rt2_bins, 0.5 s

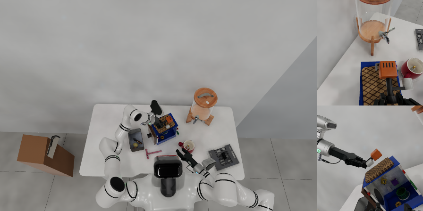R 258 -107 199, 78 57 -26, 32 -72 -62, 49. L 423 15 262, 21 -44 -87, -91 -41 -1, 26. Camera -93 44 1396, 50 -1 -87, -3 -100 0

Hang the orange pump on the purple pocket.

0 128 127 128 127 128 128 58 83 122 119 79 105 130 255
